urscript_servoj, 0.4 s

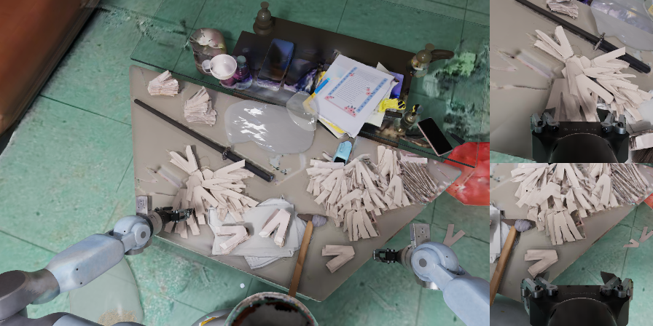R joints -8 -10 -50 126 115 -39 34, 310 -396 199, 25 0 -97, 0 -100 0, 92. L joints 10 -20 59 -101 -102 13 -15, 470 261 83, 50 -31 -81, -13 -95 29, 77. Camera 44 35 1409, 42 1 -91, 3 -100 0
servoj([-0.1312, -0.1707, -0.8763, 2.1915, 2.0149, -0.6847, 0.6012]) # right
rq_move(28) # right
servoj([0.1772, -0.3576, 1.0350, -1.7551, -1.7730, 0.2322, -0.2607]) # left
rq_move(66) # left

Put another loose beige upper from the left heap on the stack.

rq_move(27) # right
servoj([0.1813, -0.3587, 1.0338, -1.7302, -1.7928, 0.2325, -0.2578]) # left
rq_move(63) # left
